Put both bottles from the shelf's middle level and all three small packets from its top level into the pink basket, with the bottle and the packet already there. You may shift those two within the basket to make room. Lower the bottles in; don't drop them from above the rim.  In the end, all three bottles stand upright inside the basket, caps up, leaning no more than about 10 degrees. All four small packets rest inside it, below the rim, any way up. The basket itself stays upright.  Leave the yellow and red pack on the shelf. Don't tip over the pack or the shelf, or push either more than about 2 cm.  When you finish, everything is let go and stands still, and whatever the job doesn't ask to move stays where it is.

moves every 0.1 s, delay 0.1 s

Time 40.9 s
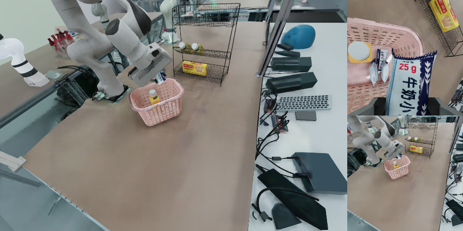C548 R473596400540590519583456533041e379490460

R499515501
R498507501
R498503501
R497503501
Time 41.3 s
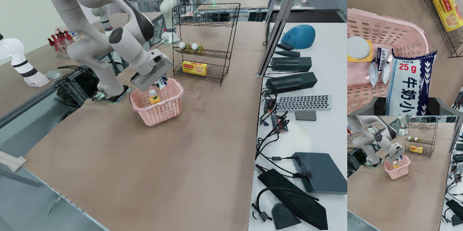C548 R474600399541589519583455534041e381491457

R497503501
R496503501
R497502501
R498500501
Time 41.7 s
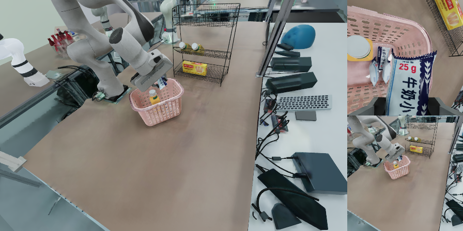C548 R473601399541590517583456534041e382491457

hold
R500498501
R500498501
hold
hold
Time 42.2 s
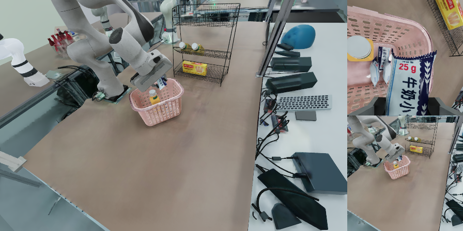C548 R473601400541590517583456534041e381491457

hold
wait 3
R500509500
R500517500
R501533499
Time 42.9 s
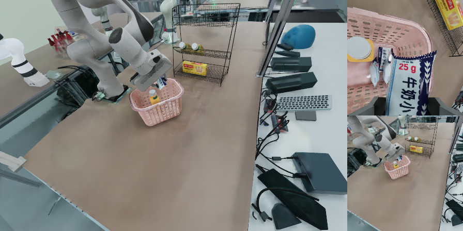C548 R473602400541590517583456534041e382491457

R502547498
R503558498
R504565497
R505565496
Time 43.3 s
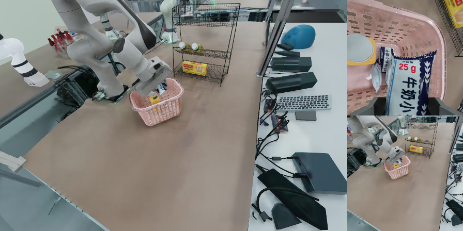C548 R472614401541590516583456534041e387494451

R506564496
R509555495
R511546494
R512538492
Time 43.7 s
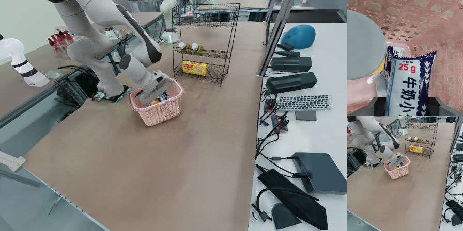C548 R471630402539590516584457534041e394498442

R511533492
R510529491e509522462
R509527492e505522461
R509520492
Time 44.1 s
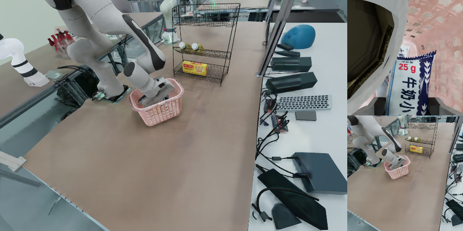C548 R471638402539590516584457534041e398503435

R508514491
R509509491
R509506492
R508505493
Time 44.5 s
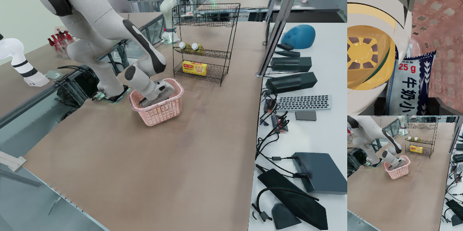C548 R472640401540590516584457533041e398505431

R506505494
R504505496
R502503498
hold
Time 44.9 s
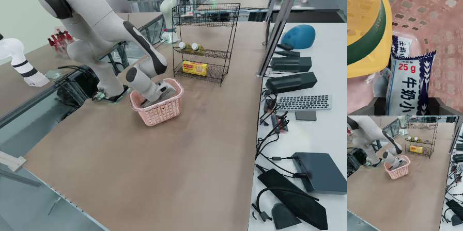C548 R473642399541590517583456534041e398506429

hold
R499498501
R499498501
R499498501
R499498501
R499498501
R499498501
R499498501
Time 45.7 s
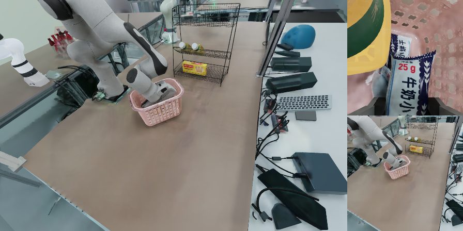C548 R474642400541590517583456534041e398507428

R499498501
R499498501499500500531
R498498501499500500531
R498499501500500500520
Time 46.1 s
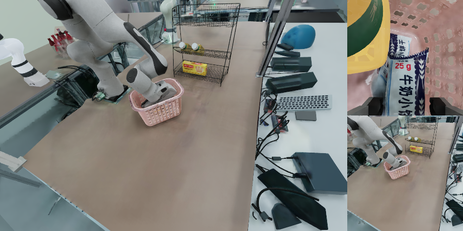C548 R474642399541590517583456534071e398507428

R498500501
R498500501
R498500501
hold
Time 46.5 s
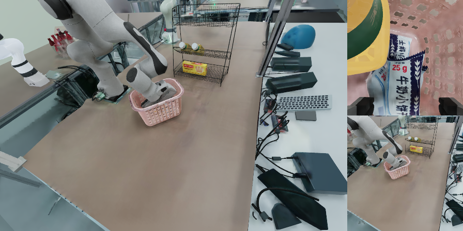C548 R473641400541590517583456534072e398507428

hold
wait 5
R499492499
R499483499
R498466499
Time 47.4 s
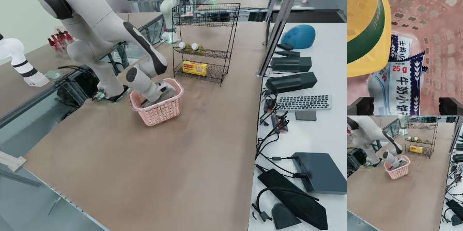C548 R473640400541590517583456533072e397505430

R497451500
R496434500e469466549
R495423502e464465559
R494417504
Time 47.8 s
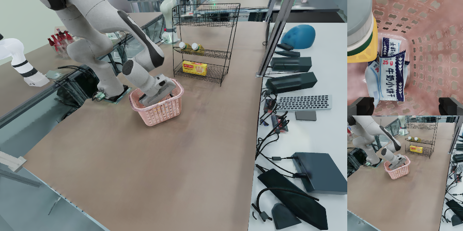C548 R474628399542589518583454532072e393500438

R493416505499499502500
R497426515503501504500
R501438523507504506500
R511456541515510510500
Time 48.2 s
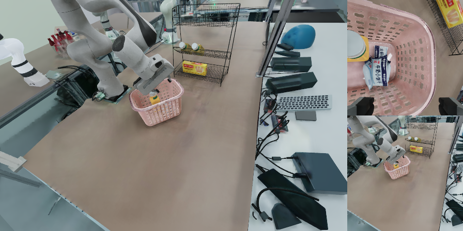C548 R475601401542588520584454529072e383492456

R522469554521514512500
R534477567527518514500
R542480575531520515500
R547480578534522515500
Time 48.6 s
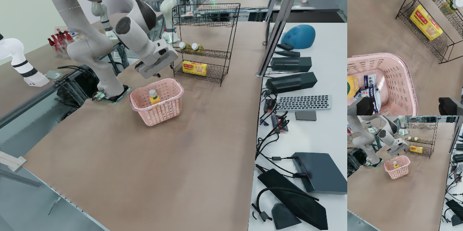C548 R482593420536587535592461504072e381490464

R550479579536523514500
R551481578536523513500
R552483577536523513500
R551488575532520512500
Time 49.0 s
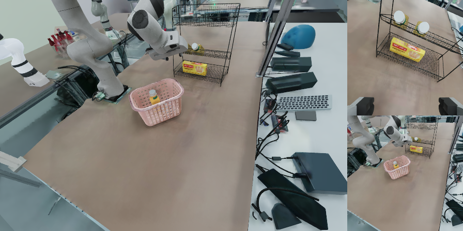C548 R493587442535577553593476474072e382491465

R551493573528517510500
R549500569521513508500
R549506565516510506500
R546511557511507503500
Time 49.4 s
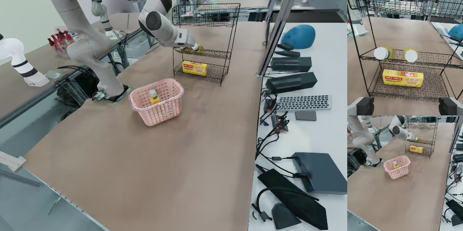C548 R504584464538566565589494454072e387492462

R543513550508505501500
R536513537505503500500
R531512527504502500500
R524508515503502499500
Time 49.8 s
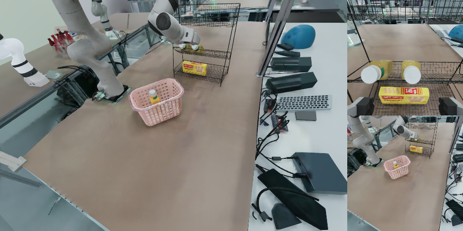C548 R513588481538563568587500451072e394494458

R519505506e517508492
R515502502
R513501500
R512501501
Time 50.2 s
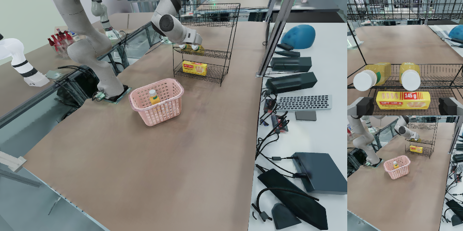C548 R516588482539562569587501450072e397496457

R511501501
R509502500
R507502500
R504502500
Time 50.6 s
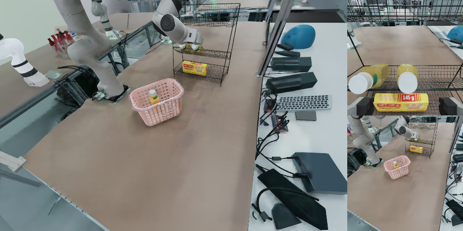C548 R518588482540561569586501449072e398496456

R502501500
hold
hold
hold
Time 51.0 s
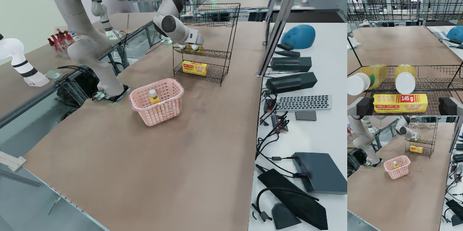C548 R519589482540561569586501449072e399497456

hold
hold
hold
hold
hold
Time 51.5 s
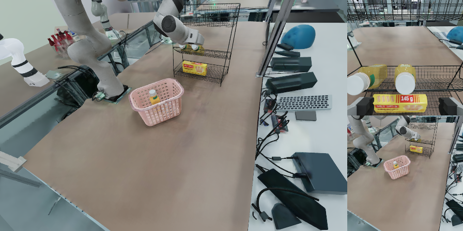C548 R519589482540560569586500449072e399497456

hold
R502504505499499500495
R505509511499499499495
R511517521498498498495
R516525528499498498500
R518527530
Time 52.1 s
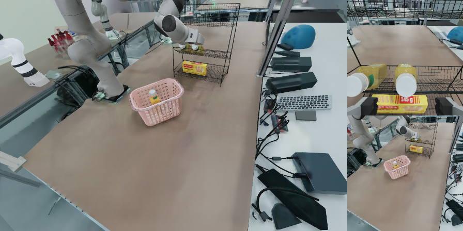C548 R520592486540562567587497450064e401498456

R520527528
R519523522
R518518517
R514511510
